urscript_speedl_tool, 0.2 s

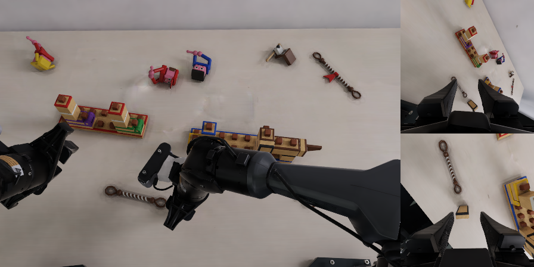R -24 615 184, -14 98 10, 50 -1 86, 57. L -248 502 219, 12 82 56, 64 -49 59, 46. Camera 698, 0 88 47, 100 0 0

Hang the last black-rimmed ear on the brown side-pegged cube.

speedl(in_tool([0.015, -0.039, 0.082, 0.01, 0.06, -0.12]), a=5) # right
rq_move(107) # right
speedl(in_tool([0.000, 0.000, 0.000, 0.00, 0.00, 0.00]), a=5) # left
rq_move(133) # left
